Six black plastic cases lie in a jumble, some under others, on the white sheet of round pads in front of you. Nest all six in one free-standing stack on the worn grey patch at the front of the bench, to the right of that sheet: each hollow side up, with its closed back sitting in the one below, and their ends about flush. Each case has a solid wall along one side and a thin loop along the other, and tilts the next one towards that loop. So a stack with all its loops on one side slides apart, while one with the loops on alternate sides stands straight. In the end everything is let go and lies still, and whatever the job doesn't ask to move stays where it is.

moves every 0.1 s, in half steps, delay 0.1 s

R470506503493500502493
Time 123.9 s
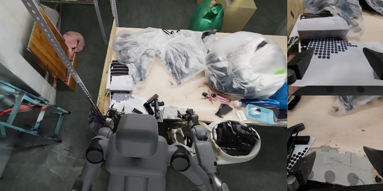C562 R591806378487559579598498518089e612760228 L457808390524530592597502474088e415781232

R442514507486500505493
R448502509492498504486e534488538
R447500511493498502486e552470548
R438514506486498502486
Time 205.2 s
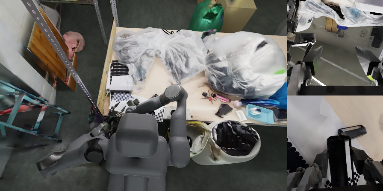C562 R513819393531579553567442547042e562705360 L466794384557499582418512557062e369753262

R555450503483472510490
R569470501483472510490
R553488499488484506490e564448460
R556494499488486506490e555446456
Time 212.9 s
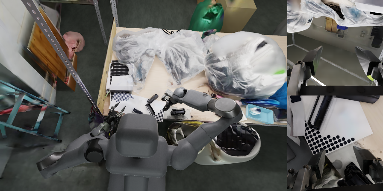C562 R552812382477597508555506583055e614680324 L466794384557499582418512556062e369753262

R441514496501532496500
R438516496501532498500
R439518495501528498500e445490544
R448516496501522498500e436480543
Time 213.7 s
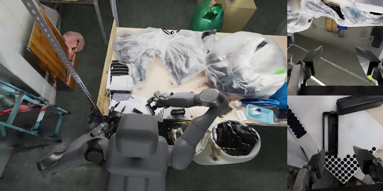C562 R533817383485597518583502556055e598677337 L466794384557499582418512556062e369753262

R478506496500508500500e463488517
R487506501501508498500
R488506499501508498500
R485506497498508499500
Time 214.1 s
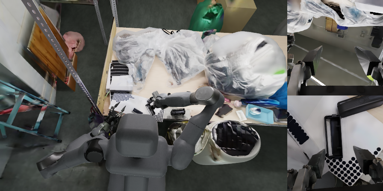C562 R530818383486597520586502550055e593675340 L466794384557499582418512556062e369753262

R482504497500508500500
R486502502
R491502498
R495502496
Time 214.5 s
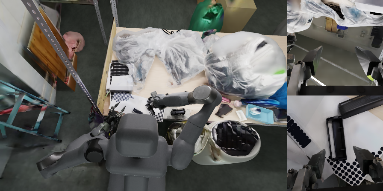C562 R527818383488597521589501546055e590676342 L466794384557499582418512556062e369753262

hold
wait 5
R498524503
R495542506
R498538503500500500500
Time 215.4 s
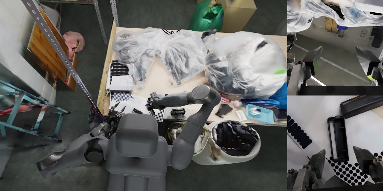C562 R526821383487597521588502547055e589678343 L466794384557499582418512556062e369753262

R501532506
R501530508503500500500
R501528508e503530512
R502524504e506526509
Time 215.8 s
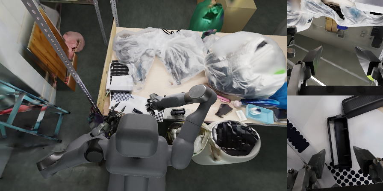C562 R525827384487597522588501547055e588683346 L466794384557499582418512556062e369753262

R499514504
R501510506
R500512507
R500514507
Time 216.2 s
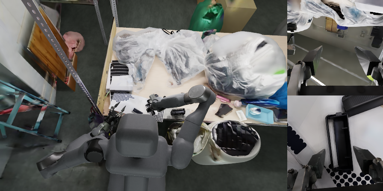C562 R525831385487597522588501547055e588686348 L466794384557499582418512556062e369753262

R500516507
R500512507
R501508506500500500493
R502502504500500500493
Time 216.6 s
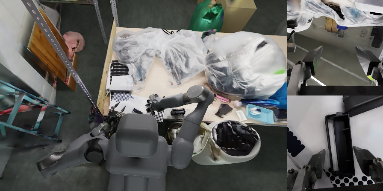C562 R525833385487597522588501547054e587688349 L466794384557499582418512556062e369753262

R502500504501500498486
R503500502501500498486
R502500501500500500486
R502500501500500500486
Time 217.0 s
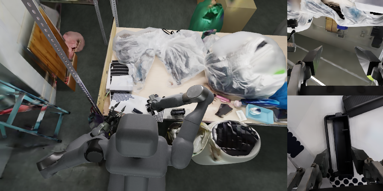C562 R525833386487597522588501547042e587688349 L466794384557499582418512556062e369753262

R503500502500500500493
R503500502500500500493
R502500501500500500493
hold
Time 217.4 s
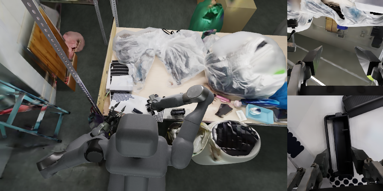C562 R525833386487597522588501547042e588688349 L466794384557499582418512556062e369753262

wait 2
R500470500500498500490
R502442501500496500490
R519428504502480501490
R534430505502466501490e552452446
R560448507503466500490e556462444
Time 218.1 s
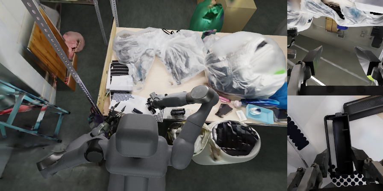C562 R527823386485597520582501557042e591681344 L466794384557499582418512556062e369753262

R565462506502468501490
R552478501500480500490
R554480508501480498490
R560478507500470500490e507466470
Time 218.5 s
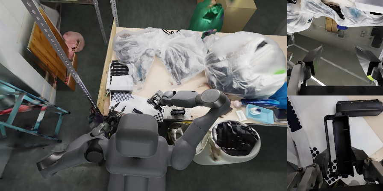C562 R538816386480597517568501574042e600676335 L466794384557499582418512556062e369753262

R553482509500480500490e495466479
R558482513501480498490
R562480506501470498490
R552484511503480500490
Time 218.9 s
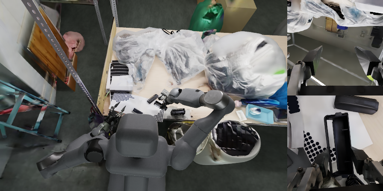C562 R549813386478597512551501586042e601671330 L466794384557499582418512556062e369753262

R552486511502480501490
R562486506502470501490
R554488510503480500490
R554490510501480498490
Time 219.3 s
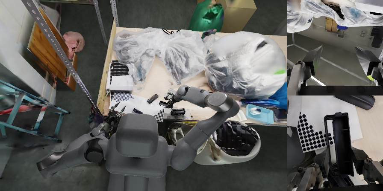C562 R560810387476597508535501594042e604670326 L466794384557499582418512556062e369753262

R562492506500470500490
R554496510502480501490e520512490
R550500510502482501490e522516491
R548502506500476500490
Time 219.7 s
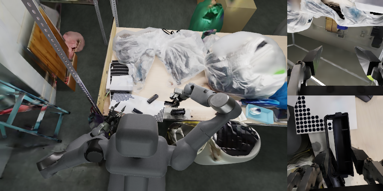C562 R571809388475597504517500598042e607670324 L466794384557499582418512556062e369753262

R548502508501478498490
R531502505500488500490
R523502502500490500490e512512497
R524502501500488500490
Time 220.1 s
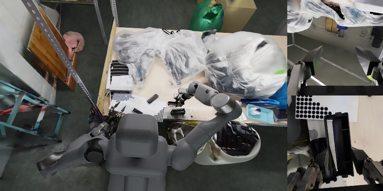C562 R580809389475597501504500600042e608672324 L466794384557499582418512556062e369753262

R519500504500490503490
R516500505502490501490
R515502503502492501490
R513502499499494502490
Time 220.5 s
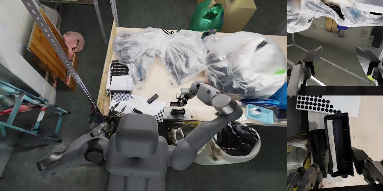C562 R584809390475597499496500600042e610674324 L466794384557499582418512556062e369753262

R514502501500494500490
R514502501500492500490
R510502500
R504502501
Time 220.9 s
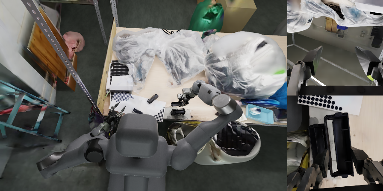C562 R587810390475597498492500600042e610675324 L466794384557499582418512556062e369753262

R500502500
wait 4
R502506477
R505510456
R502508460
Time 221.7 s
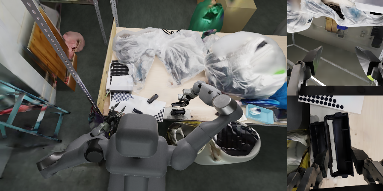C562 R588811387475597498491500600042e611675323 L466794384557499582418512556062e369753262

R501508468
R500508473
R501510471
R501508478
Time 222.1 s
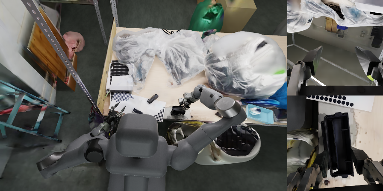C562 R588813381475597498491500600042e614674319 L466794384557499582418512556062e369753262

R501506486
R500508493
R500512497
R500516497
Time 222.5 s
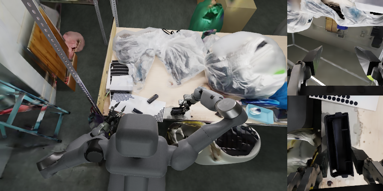C562 R588814379474597498491500600042e615675318 L466794384557499582418512556062e369753262

R500516497
R500514500e509514502
R499506502501500498514e508510499
R499502502500500500514
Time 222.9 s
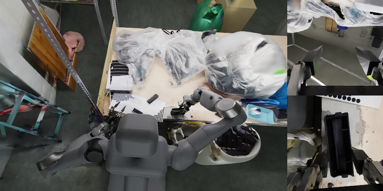C562 R589817378475597498491500600042e615676319 L466794384557499582418512556062e369753262

R496498502500500500511
hold
hold
hold
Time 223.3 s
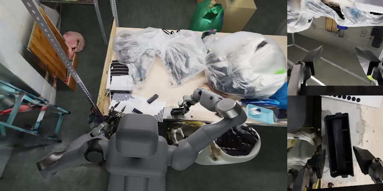C562 R588817378475597497491500600054e615676319 L466794384557499582418512556062e369753262

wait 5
R503484500
R504468501
R496452509500494497493
R487446518501488496493
R463462533502484494486
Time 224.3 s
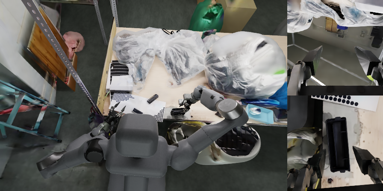C562 R588810379476597496489501599051e614673318 L466794384557499582418512556062e369753262

R448480544502482491486
R448494541500482493489e467504545
R446500540500482493495e468510546
R445504541500482493500
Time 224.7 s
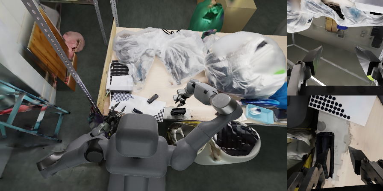C562 R578806387482598495477501597036e607671324 L466794384557499582418512556062e369753262

R440504545500480493500
R464504528499488494500
R464508528499488494500
R455512537500486493500
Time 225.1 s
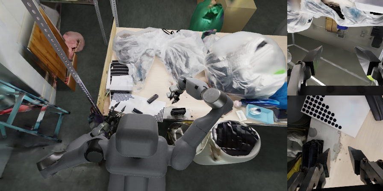C562 R568806394487599493466502594036e598672333 L466794384557499582418512556062e369753262

R441512543500482493500e454524548
R463508527499488494500e476520529
R463512530501488496500
R455516537500484493500
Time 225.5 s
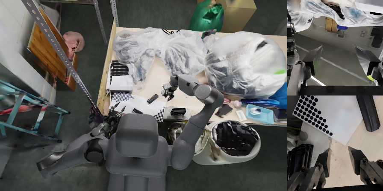C562 R559808401492599493457503590036e591675341 L466794384557499582418512556062e369753262

R442520542500480493500
R463514527501488496500
R465518527501490496500
R459522535500486493500e469542532
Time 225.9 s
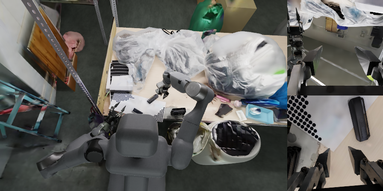C562 R550811408497600493449505586036e581679348 L466794384557499582418512556062e369753262

R451524536500482493500e468550533
R457518528500488497500
R469514522500492497500
R477512521501492496500
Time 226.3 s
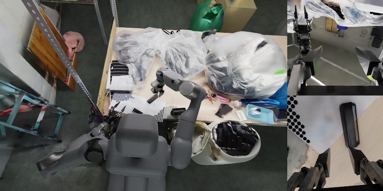C562 R542814414502600493441507580036e575686353 L466794384557499582418512556062e369753262

R480512517500492497500e495534514
R482510514500494497500e504536511
R482510511
R487508508500496500500
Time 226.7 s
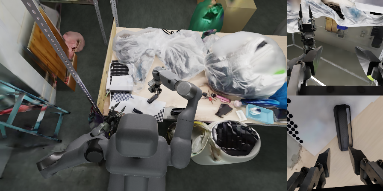C562 R538816417504600493437508577036e573691355 L466794384557499582418512556062e369753262

R491508508
R491508508500496497500e502526507
R491508508e505530506
R488506506
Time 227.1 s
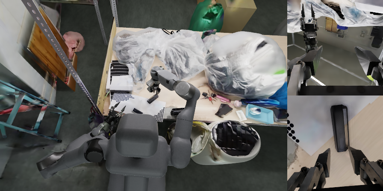C562 R536817418506600493435509576036e572694357 L466794384557499582418512556062e369753262

R499504504
R503502502
hold
hold
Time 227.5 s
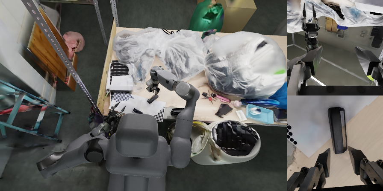C562 R535817419506600493435509576036e572697357 L466794384557499582418512556062e369753262

R502526497
R502544497499498502500
R502540494
R505532496e518536503
R504528498e522536501
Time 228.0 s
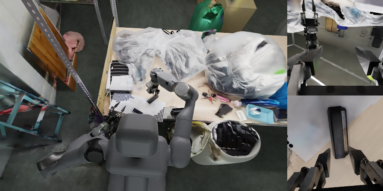C562 R535823419506600493434509575036e572701358 L466794384557499582418512556062e369753262

R498530493
R498524496
R502514501
R502512501e511518498
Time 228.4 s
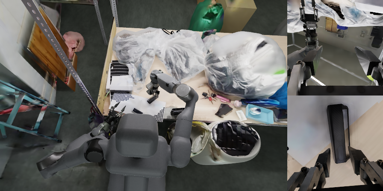C562 R535828418505600492435509575036e574706358 L466794384557499582418512556062e369753262

R502514501e514522498
R498518496
R500516497
R503512500
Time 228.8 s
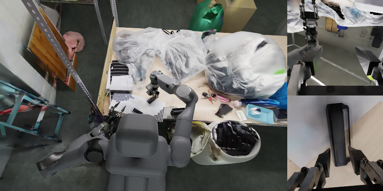C562 R535831418505600493434509575036e575709358 L466794384557499582418512556062e369753262

R503508500502502501493
R502504501502502501493e510508497
R504502498500500500486
R500500497499500502486
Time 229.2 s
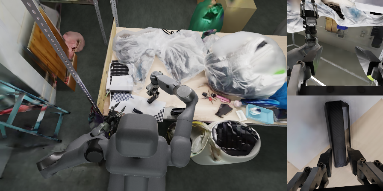C562 R536832418505600493435508575029e576710358 L466794384557499582418512556062e369753262

R501500498500500500486
R501500498500500500486
R501500498500500500493
R502500501500500500493
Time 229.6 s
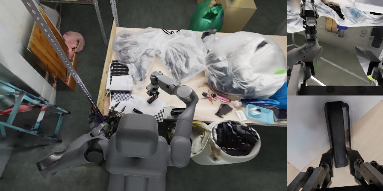C562 R536832418504600493435508575025e576711358 L466794384557499582418512556062e369753262

R500500500500500500493
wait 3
R500480500 L529500491498504496500
R500460500 L557498480495506494500
R498440499500500500490 L572496473494508491500
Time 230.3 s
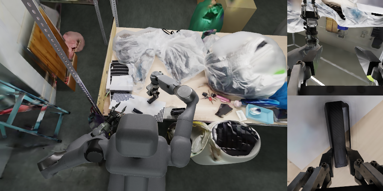C562 R536830417505600493435509575025e577709358 L469795383558500582419513557062e370755262

R498434493500498497490 L573494475496508492500
R496440492 L565496479496506495500e533544482
R495444484498496499490e517474490 L565494479496506492500e533544482
R497442473498496496490e519470487 L569494477496506492500
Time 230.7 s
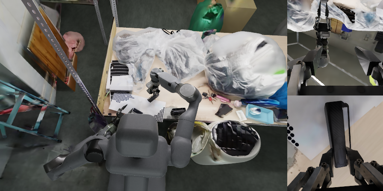C562 R536819415507599492434510574025e579702356 L483795378561500579423519560062e376763259

R493446472 L564496477496506495500
R493446470500496497490 L565494483495506494500
R495446464498496496490 L569494487495506494500
R493450465 L566492489498504493500
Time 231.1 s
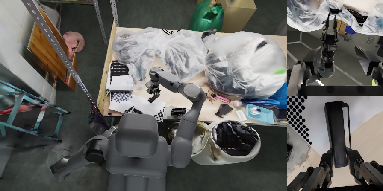C562 R536809409510599491433513573025e582696354 L496794374565500576426524563062e382771258

R495454469498496499490 L559496504498504493500
R497458470e496454485 L554500515495506494500e527538530
R495464476500498497490e489452487 L544500518495506496500e519532534
R503470482499496494490 L534500515
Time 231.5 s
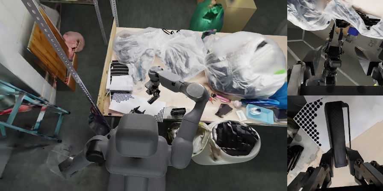C562 R535800403510599490432515572025e584689351 L508794375567500574430529565062e389780261

R500478483 L524500515498502496500
R499482487 L518502516
R500484490e492472491 L515504513498502499500
R499486492e486470492 L514502511498504499500e502506521
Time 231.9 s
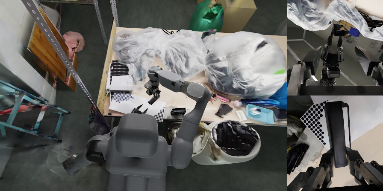C562 R535796400512599489431516571025e583684349 L513793378568499573431531565062e392784265

R503488492501498496490 L513502509e499506522
R502490491 L510504510498502499500
R500490490 L510506510
R500490493 L510502507498502499500
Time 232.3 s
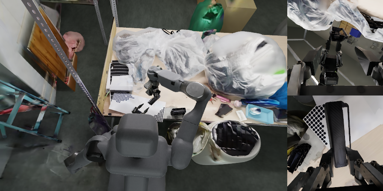C562 R535794398513599489431517570025e581680348 L515793381569499572432533566062e393785268

R501494496e491484496 L506502502
Re490486497
hold
hold
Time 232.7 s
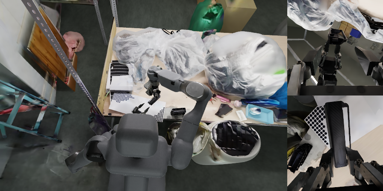C562 R535793398513598489431517570025e581678347 L516793381570499571433534566062e394786269

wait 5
L515500513
L525500523
L525500526
L519502521501500498500
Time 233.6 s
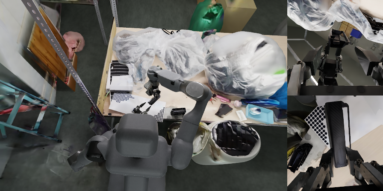C562 R535793398514598489431517570025e580678347 L519793384570499571433534566062e397789271

L511502513
L509502512
L510500510
L512500511
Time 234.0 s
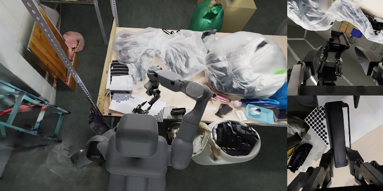C562 R535793398514598489431517570025e580678347 L522794387570498571434534567062e400791274

L510502510
L509502512
L509502512
L506500509
